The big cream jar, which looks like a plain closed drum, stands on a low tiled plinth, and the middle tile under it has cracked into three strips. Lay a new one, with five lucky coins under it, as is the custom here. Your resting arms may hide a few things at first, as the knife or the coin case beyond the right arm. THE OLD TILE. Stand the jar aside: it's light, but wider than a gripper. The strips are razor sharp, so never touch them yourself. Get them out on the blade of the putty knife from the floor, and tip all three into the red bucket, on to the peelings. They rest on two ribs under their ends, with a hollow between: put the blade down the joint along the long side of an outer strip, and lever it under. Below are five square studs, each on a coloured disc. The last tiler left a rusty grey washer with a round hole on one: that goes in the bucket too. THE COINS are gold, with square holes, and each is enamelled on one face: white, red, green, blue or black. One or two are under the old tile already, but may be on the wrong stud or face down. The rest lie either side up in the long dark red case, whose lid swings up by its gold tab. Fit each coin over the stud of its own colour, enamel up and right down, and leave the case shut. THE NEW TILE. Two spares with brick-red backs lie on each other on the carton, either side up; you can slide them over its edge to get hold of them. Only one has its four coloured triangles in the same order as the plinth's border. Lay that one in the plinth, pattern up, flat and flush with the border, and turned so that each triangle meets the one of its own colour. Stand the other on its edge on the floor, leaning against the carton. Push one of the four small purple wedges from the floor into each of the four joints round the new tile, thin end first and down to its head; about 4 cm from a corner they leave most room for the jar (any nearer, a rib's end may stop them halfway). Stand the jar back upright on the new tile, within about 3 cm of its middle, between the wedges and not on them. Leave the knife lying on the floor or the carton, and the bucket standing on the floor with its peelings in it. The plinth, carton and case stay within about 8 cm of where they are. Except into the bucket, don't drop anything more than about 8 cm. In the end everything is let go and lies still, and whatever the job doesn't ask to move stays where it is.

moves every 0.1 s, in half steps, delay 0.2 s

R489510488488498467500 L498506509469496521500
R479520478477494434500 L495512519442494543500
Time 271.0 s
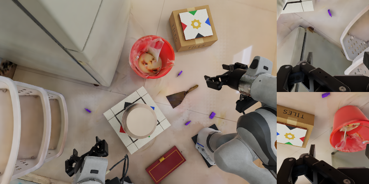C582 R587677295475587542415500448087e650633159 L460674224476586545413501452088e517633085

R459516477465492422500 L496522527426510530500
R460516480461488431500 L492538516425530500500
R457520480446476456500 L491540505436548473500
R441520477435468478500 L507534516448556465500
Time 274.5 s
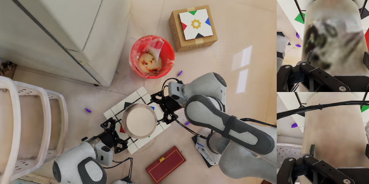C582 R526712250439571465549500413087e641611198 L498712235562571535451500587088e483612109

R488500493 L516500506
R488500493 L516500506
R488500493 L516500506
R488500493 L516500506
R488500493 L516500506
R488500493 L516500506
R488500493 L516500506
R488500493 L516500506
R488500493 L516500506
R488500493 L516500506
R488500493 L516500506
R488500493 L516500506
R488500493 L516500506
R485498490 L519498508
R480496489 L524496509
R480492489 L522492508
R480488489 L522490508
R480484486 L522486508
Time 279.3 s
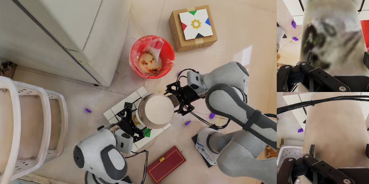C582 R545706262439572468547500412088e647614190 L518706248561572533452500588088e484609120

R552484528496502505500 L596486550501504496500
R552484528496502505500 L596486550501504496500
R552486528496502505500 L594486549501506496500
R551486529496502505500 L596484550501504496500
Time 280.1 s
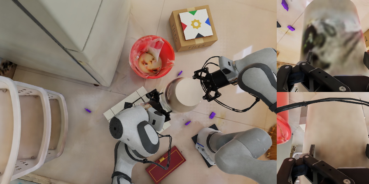C582 R578706280437572472541501409088e646614189 L549706268563572529458500591088e492608146

R551486529496502505500e484488526 L594484549501504496500
R550488531496500505500e483486533 L594484549501504496500
R550488531496500505500 L594484549
R550490531496500505500 L593486551501504496500
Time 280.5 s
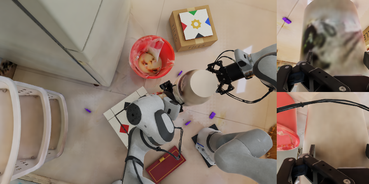C582 R591706287436572475538501408088e644613193 L562707276564572527460500592088e496610156

R551488529496500505500 L594484549501506496500
R550490531495502506500 L594484549500506497500
R550490531496500505500 L594484549
R550490531496500505500 L596484548501504496500
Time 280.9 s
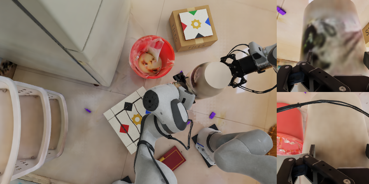C582 R606706296435573476535501406088e642611201 L577707285565572525464500593088e502614167

R549488532496500505500 L594484549501504496500
R549488532496500507500 L594484549
R547488534496500507500 L594484549501502496500
R547488534496500507500 L594484549501504496500
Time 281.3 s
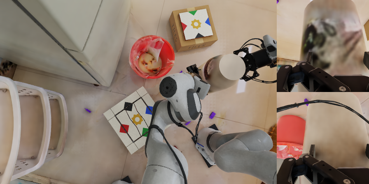C582 R622706304435573478532500405088e638609212 L592707294565572523467500594088e508621178

R547488534496502507500 L591484549
R547488534496500507500 L591482549501504496500
R547488534496500507500 L593484548501504496500
R547488534496500507500 L594484549
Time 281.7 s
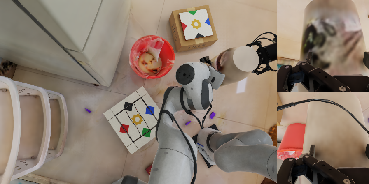C582 R637706312435573480530500404088e633610227 L607707304566572521469500595088e516631187

R543496533498500509500 L590492545501502496500
R538504529498500509500 L587498543502502494500e537592549
R522524521498500509500 L569518533502502494500e528586541
R507536514498498509500 L555532527499502494500
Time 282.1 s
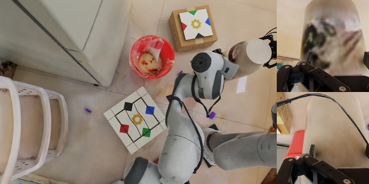C582 R652707321435573482527500404088e628615245 L621708313566573519472500596088e523645196

R487546503498498509500 L538538513499500494500
R481546498498496509500 L531536507502498494500
R475548492498496509500e514508511 L524536502504496493500
R474550491495496509500e517508511 L523536501502498491500
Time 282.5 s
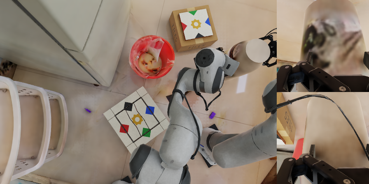C582 R658719324434574483526500403088e628621257 L627721317565574517474501597088e527659203

R475550490496498507500 L524538502502498491500
R475548492498498509500 L524536502502498491500
R475532495498496509500 L520518504504498493500
R478516492498498509500 L520502501502498491500
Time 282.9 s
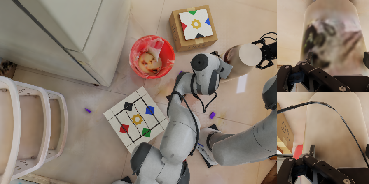C582 R658730324434573482526500403088e630623260 L627732316566573517474501597088e528663204

R481502495498498509500e518496491 L518486500502498491500
R482502493499498507500e522494489 L516488500501498493500
R482504493498498506500 L517492498502498494500
R484506494 L518494500
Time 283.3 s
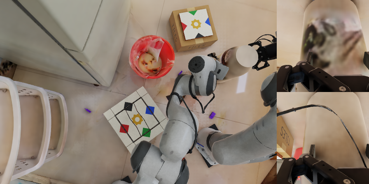C582 R657735324433572482526500403088e631625262 L627737317567573518474500597088e528665204

R485508496 L514496499
R488508495 L511496499
R493510496e518502500 L507498498
R497508497e523502498 L503498497
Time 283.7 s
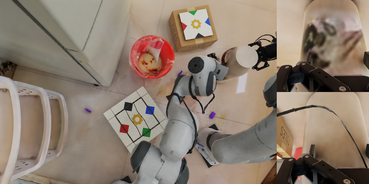C582 R657735324433572482526500404088e633625262 L627737316567572518474500597088e528664204

R503506500 L497498495
R509502502 L489498494
R522498508 L476496491
R535498508 L468494489
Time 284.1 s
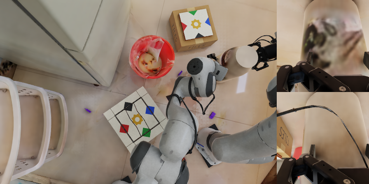C582 R658736324432571481527500404087e635626262 L627737316568571519473499596088e527662204

R549486512e539518509 L457484483
R555478515e545518506 L448476481
R535482511 L467482486
R509498502 L492496491
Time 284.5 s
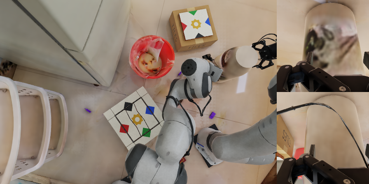C582 R666734326433571481527500404087e639628264 L619735314568571519473499596088e523656203

R492510501 L511506496
R499504502 L507502501
R504498498 L503498503
L502498501
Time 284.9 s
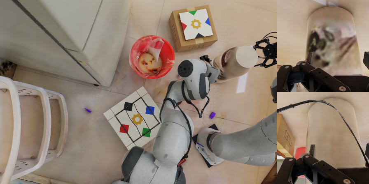C582 R668733327432571481527499404087e642629264 L616734313568571519473500596088e521651202

hold
hold
hold
hold
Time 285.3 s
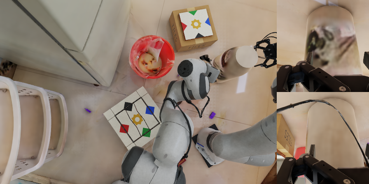C582 R668733327432571481527500404087e642629264 L616733313568571519473500596088e520651202

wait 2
R510480500495508496500 L480488489497498500500
R522458502491514492500 L461476481494494501500
R527414496478538479495 L424466453486486504500
R525392489464558468495 L404464431479480506500
R518382484462562464493 L393466419476476507500
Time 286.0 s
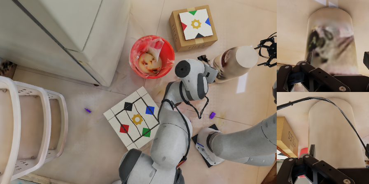C582 R673724328435574484511488401086e641625259 L609729310567572519468505594088e516643197

R518390484460562464500 L395466424476476507500
R516402487461562465493 L396470428478476508500
R510402488462562464500 L396468428479476506500
R492414481466564462492 L395466426481474508500
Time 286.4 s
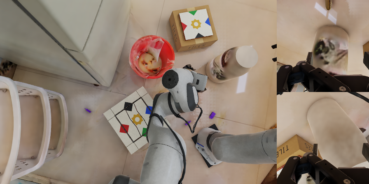C582 R677702325448585489464467413079e636616245 L589722296561577518453518586088e509626185

R478426477468566463500 L395468426481474508500
R458450476474562466490 L396468428481474508500
R467474483486540476494 L440482456489486504500
R460480485488540474495 L439480455489486507500
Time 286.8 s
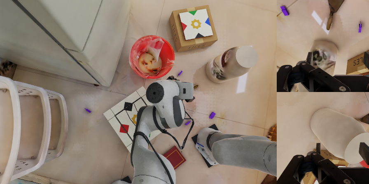C582 R674683321468594487417466456068e633610229 L565714280554583517434528570088e501614167

R479490488488534483500 L463494475492488504500
R449486484491536477493 L430478453489484507500
R464496484492532481493 L456486469490488502500
R438494478492536475495 L433480453488486505500
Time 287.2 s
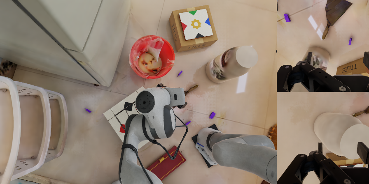C582 R667680318478597487405475479063e632608218 L556711274550585517428530563088e496610158

R463496485493532484500 L460488473493488502500
R435504478492536475494 L433478453491484505500
R457508483494530482494 L460488467492488504500
R424510473493536474500 L432480454489486507500
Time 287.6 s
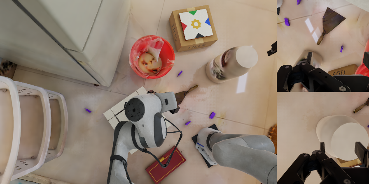C582 R656678315489598485401490506056e631608209 L545708267547587516422533553088e492608148

R413522467493550471500 L416474444485476506500
R382536460492546465500 L389466424484472507500
R387546461497540469494 L391460421486472507500e495508392
R400550464499536473494 L399468427485470509500e506514404
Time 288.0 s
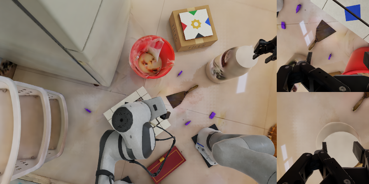C582 R639682309503598480408510537050e628608203 L530703257542590514414534538088e489607135

R404562465501532480494 L399470430485470509500
R404570465503530484500 L401468429488472508500
R421586466508526491500 L399468427488470508500
R430594466511522496500 L398468426486470507500
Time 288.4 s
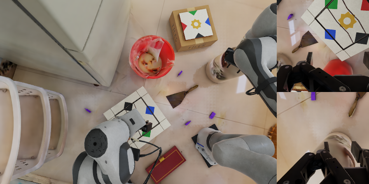C582 R616694301515596476424526559043e624608200 L508695242534593513406532514088e489610116

R446608466515518504500 L398468429486472507500
R456614469516514508500 L398468429488470508500
R464618471520514511500 L401468429490470510500
R462616471520512511500 L401466429490470510500
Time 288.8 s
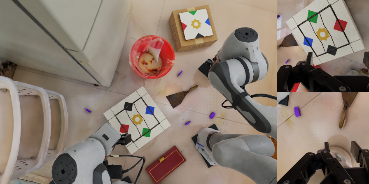C582 R601718293511598483436520574043e623609197 L483687226525596511405527487088e494615102

R462616471520512511500 L401466429489470507500
R462616471520512511500 L399466430491470508500
R470608480515508507500 L399468430491470508500
R477598487509506505500 L401468429491470508500
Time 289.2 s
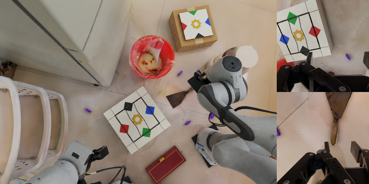C582 R594742286502600496442505581043e621608199 L462679211517598509409519463088e500619096

R488584498 L445482460493484505500
R496580502 L486496489
R499544504 L507506504
R499512504 L499504502
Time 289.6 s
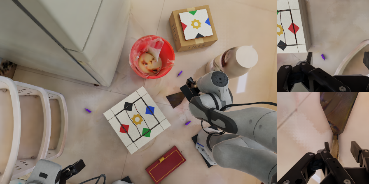C582 R591761284500600499444501583043e617607213 L450675202512599506414514452088e504620096

R497490503
R500496497
hold
hold
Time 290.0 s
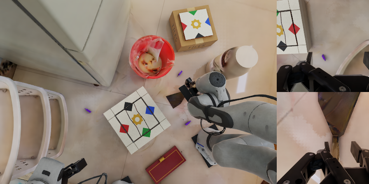C582 R591762285500600500444500583043e615608219 L450675202512599506414514451088e504620096

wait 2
R500518500502500501494
R500536503502500501494
R500542503500498500493
R501532506
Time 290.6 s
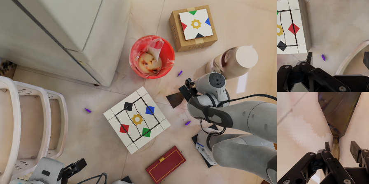C582 R591765285500600500444500583039e615608221 L449675202512599506414514451088e504620096

R502520504500500500495
R500520500
R502512501500500500490
R500504503501500498492
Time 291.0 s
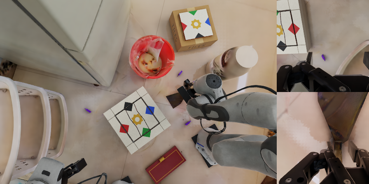C582 R591771285500600500443500582032e613610231 L449675202512599506414514451088e503620096

R502498504500500500491
hold
R502498501500500500493
hold
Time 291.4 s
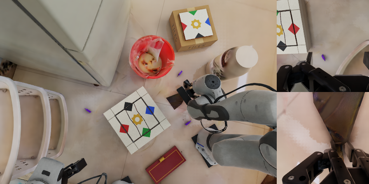C582 R591772285500600500444500583021e613610233 L449675202512599506414514451088e503620096

R503500500500500500481
R503500500500500500481
R502500501500500500481
hold
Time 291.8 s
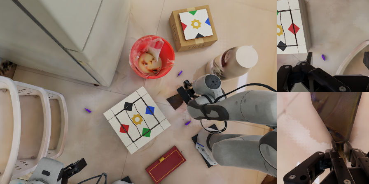C582 R591772285500600500443500582019e613610233 L450675202512599506414514451088e503620096

R500492500
R500488500
R500478497
R498474496
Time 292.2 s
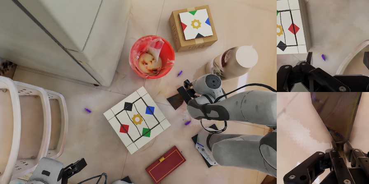C582 R591771285500600500444500583019e613610232 L450675202512599506414514451088e503620096

R498482499
R498496499
R498504499
R500504500
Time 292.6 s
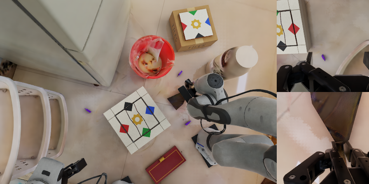C582 R591767285500600500444500583019e614609225 L450675202512599506414514451088e503620096

hold
hold
R499482502
R497462500
